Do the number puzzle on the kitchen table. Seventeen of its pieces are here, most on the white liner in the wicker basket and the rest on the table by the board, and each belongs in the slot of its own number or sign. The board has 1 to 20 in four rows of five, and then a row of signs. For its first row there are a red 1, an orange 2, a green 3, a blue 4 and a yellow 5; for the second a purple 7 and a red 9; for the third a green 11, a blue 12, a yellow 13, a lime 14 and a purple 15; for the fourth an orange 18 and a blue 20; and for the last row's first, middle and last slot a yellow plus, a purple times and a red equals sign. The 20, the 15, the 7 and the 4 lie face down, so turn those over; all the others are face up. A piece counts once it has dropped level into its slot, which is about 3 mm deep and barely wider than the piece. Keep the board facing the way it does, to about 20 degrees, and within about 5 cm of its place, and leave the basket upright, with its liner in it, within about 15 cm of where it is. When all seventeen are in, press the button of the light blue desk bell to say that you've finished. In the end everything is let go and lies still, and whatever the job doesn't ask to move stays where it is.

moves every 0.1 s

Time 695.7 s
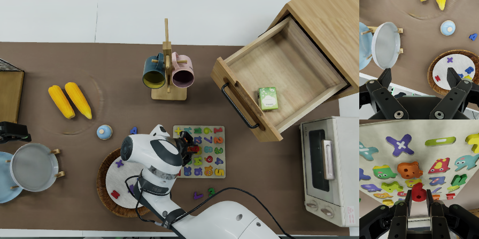C581 R519705245561579499510493599027e559602172 L393628249499600490594504534087e397580138

R518502487499502515490
R524500480497503520490
R527497474497504523490
R528495470497504524490
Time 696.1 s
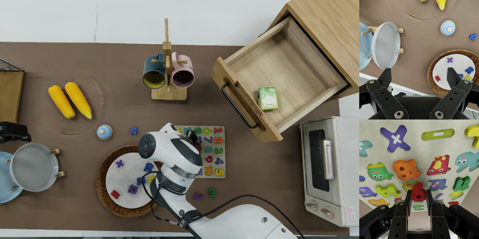C581 R522708245545589497513497599027e567595168 L393628249499600490594504534087e397580138

R529495467497504522490
R530496466497504521490
R529498466498503514490
R528499467499503508490
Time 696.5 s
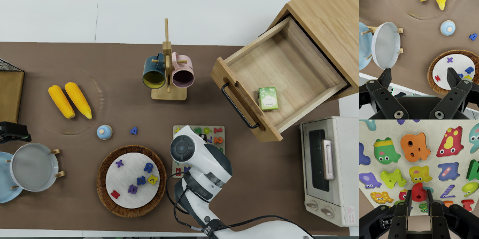C581 R529708240528596495515501599027e576587160 L393628249499600490594504534087e397580138

R521500471499502504490
R513501475499502503490
R507501481499502503490
R505500485499502502490
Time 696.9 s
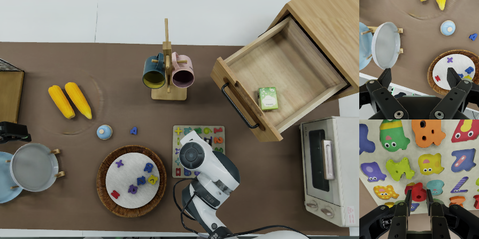C581 R533709236527596495515501599027e578585157 L393628249499600490594504534087e397580138

R503500487499502502490
R503499488499502502490
R503499489499502502490
R503498490499502502490
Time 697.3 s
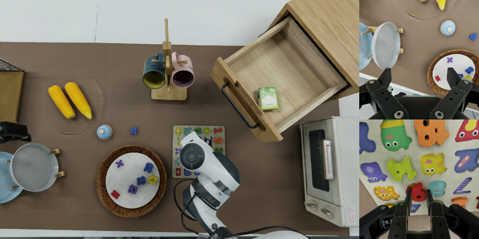C581 R533710235527596495515501599027e578585156 L393628249499600490594504534087e397580138

R502498490499502502490
R502498490499502502490
R502498490499502502490
R502498491
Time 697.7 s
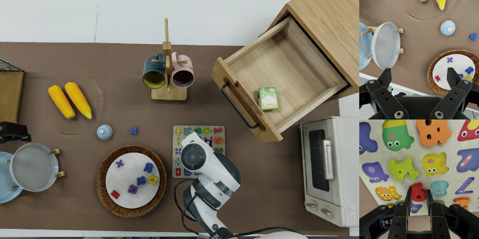C581 R533710234526596494516502599027e578584156 L393628249499600490594504534087e397580138

R502498493
R501499496
hold
hold
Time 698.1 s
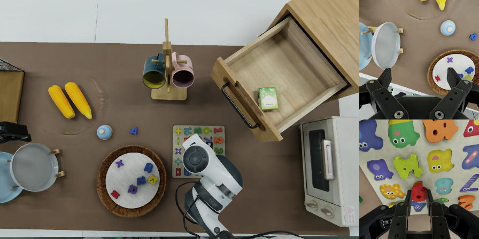C581 R534710233525597494517502599027e579584154 L393628249499600490594504534087e397580138

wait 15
R500501501
R500502502
R500502502
R500501502
R499501501
R499500501
hold
hold
hold
hold
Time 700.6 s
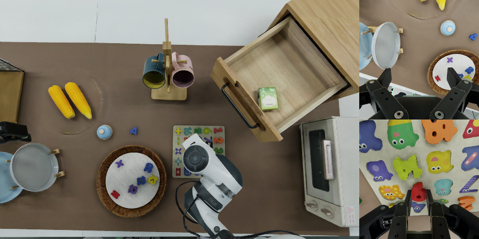C581 R533710233525597493517502599027e579584155 L393628249499600490594504534087e397580138

hold
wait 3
R501500500500500500514
R501500500500500500508
R501500500500500500508
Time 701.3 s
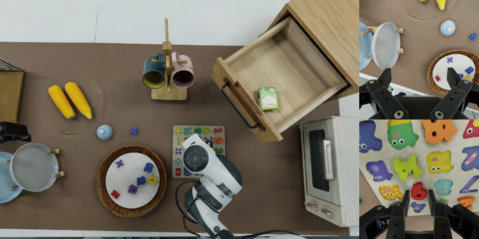C581 R533710233525597493517502599035e579584155 L393628249499600490594504534087e397580138

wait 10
R500497500
R500495500
R500492499501500501500
R500489499501500502500
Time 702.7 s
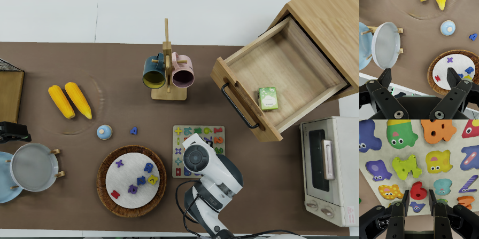C581 R533710233524597494517502599035e579584155 L393628249499600490594504534087e397580138

R500488499502500505500
R500488498502500508500
R502491497503500511500
R504494495503501513500
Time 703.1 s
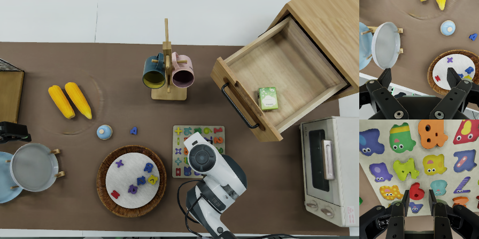C581 R532708235517598495516502599035e580583153 L393628249499600490594504534087e397580138

R506497494504501513465
R507498493504501512465
R507499492504500510467
R506500492503500508484
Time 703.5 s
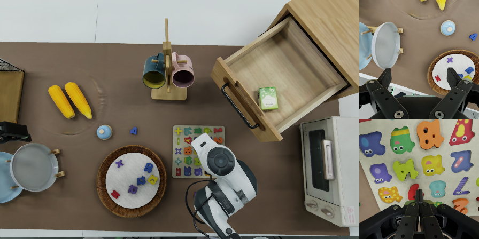C581 R532708235504600498516501599000e582581149 L393628249499600490594504534087e397580138

R506501492503500506500
R505502493502500504500
R505501493502501503500
R504501494
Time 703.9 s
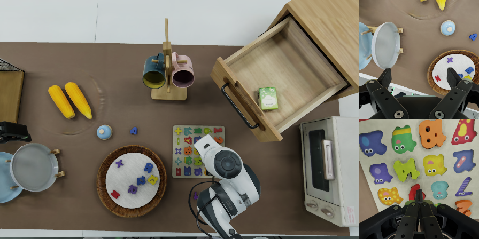C581 R532710234500600499516501599000e583581148 L393628249499600490594504534087e397580138

R504500494
R504500495
R505501495
R504502495
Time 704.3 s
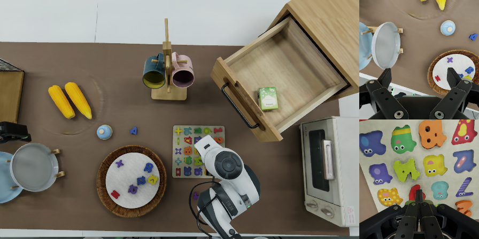C581 R532710234500600500516500599000e583580148 L393628249499600490594504534087e397580138

R505502494
R505502494
R505502494
R504502494
R504502494
R504502494
R504502494
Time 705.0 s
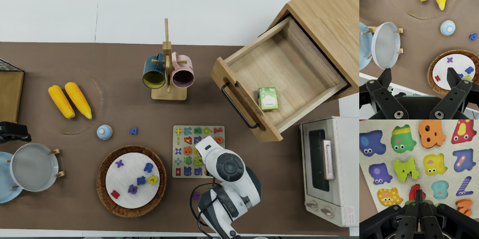C581 R532710234499600501517499599000e583580147 L393628249499600490594504534087e397580138

R504502495
R502502496
R501502497
R500502498
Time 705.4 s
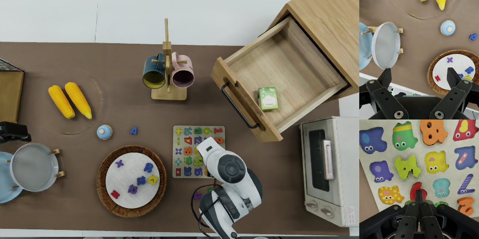C581 R533710233499600501517499599000e583580146 L393628249499600490594504534087e397580138

R499502499
R499502499
R499502499
R499502499
R499502499
R499502499
R499502499
R499502499
R499502499
R499493498499500499538
R500485497499501499538
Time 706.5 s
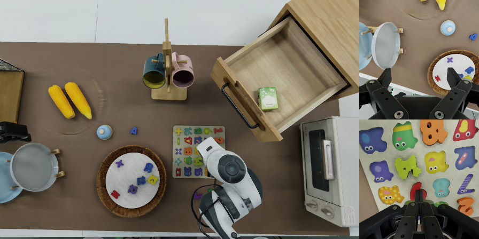C581 R533710233499600501517499599009e583580145 L393628249499600490594504534087e397580138

R501482481497518499536
R501478469495534499523
R502478463495549497510
R502478462496557496500
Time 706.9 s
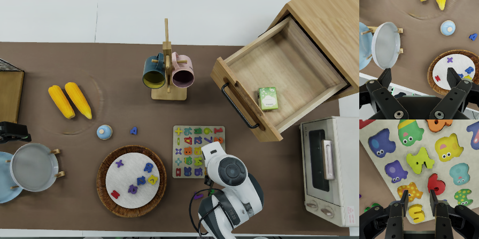C581 R534710225499600493542506591038e583579142 L393628249499600490594504534087e397580138

R502481463496562494500
R502484464496564493500
R501485465496560492500
R500486467497556492500
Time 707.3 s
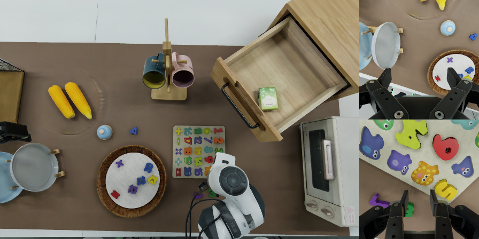C581 R535709211500599485590507542038e583577134 L393628249499600490594504534087e397580138

R500486472498545493500
R499486476500535494500
R499485483501524495500
R498485489502516497500
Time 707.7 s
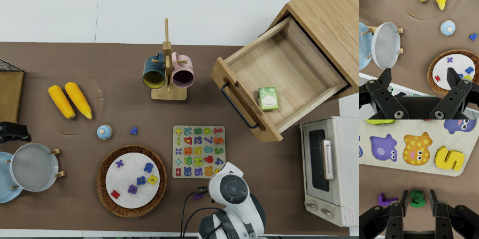C581 R535710202500598481599502510038e584577129 L393628249499600490594504534087e397580138

R497484495502510498500
R496484500502506499500
R496484503502504499500
R495485504502503500500
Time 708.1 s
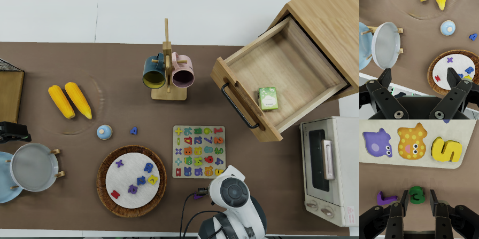C581 R536710201501598481600501505038e584577127 L393628249499600490594504534087e397580138

R495485504503502500500
R495485504503502500500
R495486504
R496489503
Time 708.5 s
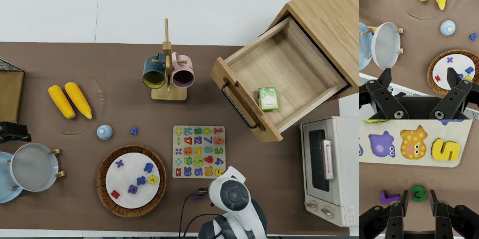C581 R535707201500598483600500504038e584577126 L393628249499600490594504534087e397580138

R497493503
R498497502
R499500502
R499502502
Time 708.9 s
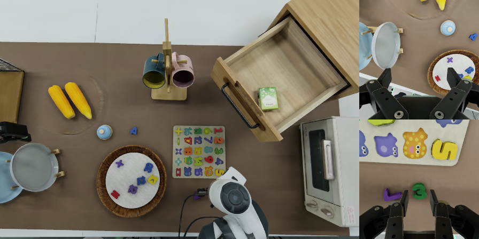C581 R535705202500599484600500503038e584576124 L393628249499600490594504534087e397580138

R499502501
R499503501
R499503501
R499503501
R499502501
R499502501
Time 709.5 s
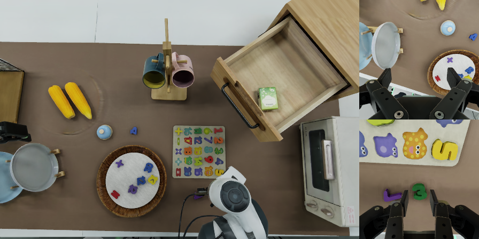C581 R535706202500599483600500503038e584576124 L393628249499600490594504534087e397580138

hold
hold
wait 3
R501504501
R501508501
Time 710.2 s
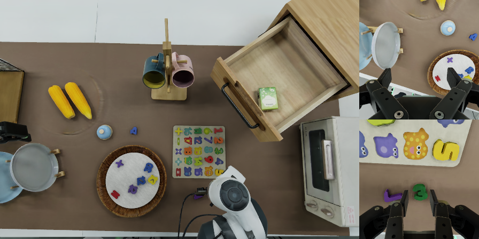C581 R534706202500598483600500503038e584576126 L393628249499600490594504534087e397580138

R501511501
R501512501
R501513502
R501513502
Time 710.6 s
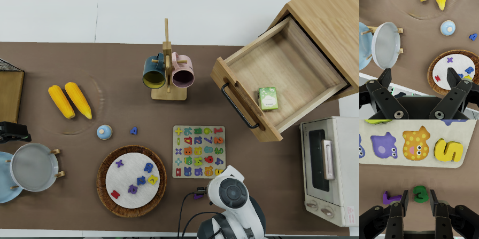C581 R534708201500598482600501503038e584577128 L393628249499600490594504534087e397580138

R501512502
R502512502
R502510501
R503509501
